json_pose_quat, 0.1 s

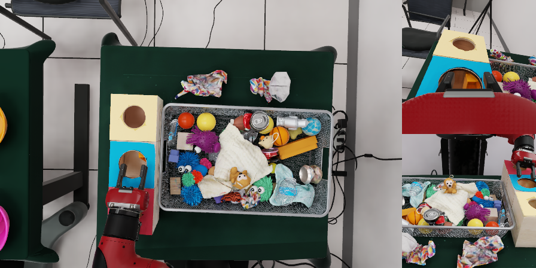R 573 206 177, 91 -14 -40, -6 -98 19, 45. Camera 675 33 1031, -1 -1 -100, -3 -100 1
{"arm": {"position": [0.573, 0.206, 0.177], "rotation": [0.099, 0.837, 0.028, 0.538], "gripper": 0.045}}

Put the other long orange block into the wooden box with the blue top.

{"arm": {"position": [0.573, 0.204, 0.183], "rotation": [0.099, 0.843, 0.045, 0.528], "gripper": 0.046}}
